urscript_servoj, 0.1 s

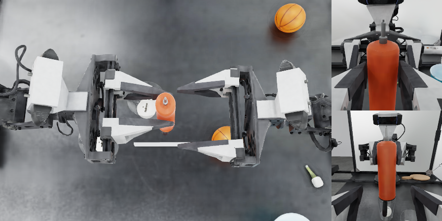R joints 1 -10 54 1 -44 -2, -3 -29 247, -1 100 0, 100 1 1, 79. L joints -1 -12 45 1 -33 0, -4 2 292, -1 -100 0, -100 1 0, 33. Camera -153 -6 793, 28 1 -96, 0 -100 -1
servoj([0.0094, -0.1809, 0.9470, 0.0209, -0.7672, -0.0404]) # right
rq_move(5) # right
servoj([-0.0140, -0.2128, 0.7769, 0.0118, -0.5684, -0.0021]) # left
rq_move(150) # left

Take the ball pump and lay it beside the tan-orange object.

servoj([0.0114, -0.4013, 1.1436, 0.0244, -0.7363, -0.0427]) # right
rq_move(0) # right
servoj([-0.0015, -0.2432, 0.8001, 0.0053, -0.5524, 0.0030]) # left
rq_move(255) # left
